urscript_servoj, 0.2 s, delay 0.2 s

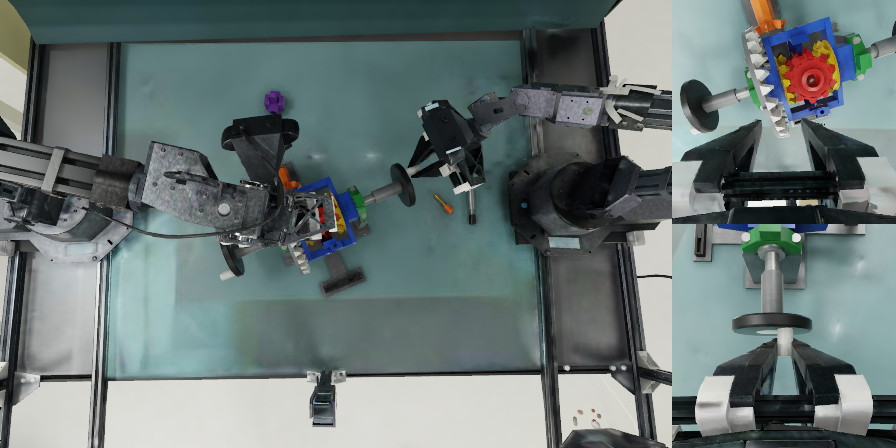R joints -27 -19 52 46 39 -81, 47 -166 122, -22 56 -80, 93 37 0, 12. L joints -12 10 -7 8 84 -109, -64 51 212, 11 -7 -99, 10 -99 8, 37. Camera -161 -10 797, 16 -2 -99, -2 -100 2
servoj([-0.4708, -0.3327, 0.9118, 0.7996, 0.6857, -1.4066]) # right
rq_move(204) # right
servoj([-0.2135, 0.1768, -0.1155, 0.1341, 1.4590, -1.9087]) # left
rq_move(100) # left

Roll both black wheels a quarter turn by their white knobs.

rq_move(213) # right
servoj([-0.3499, 0.0132, 0.0912, 0.2719, 1.3588, -1.7645]) # left
rq_move(101) # left
